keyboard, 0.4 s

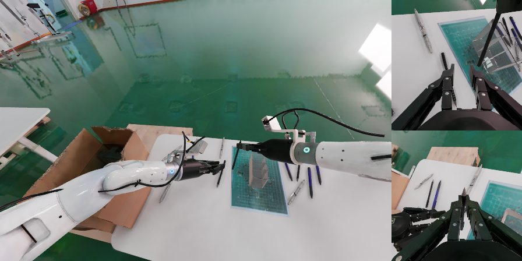R 122 537 362, -50 64 58, 86 46 23, 7. L 33 610 317, 67 64 38, 71 -38 -60, 28. Camera 707, -9 75 65, 99 12 0

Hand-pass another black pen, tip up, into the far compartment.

R> d34 r35 w7 i11 q3 l6 x7 L> d1 f12 w7 k6 q3 j10
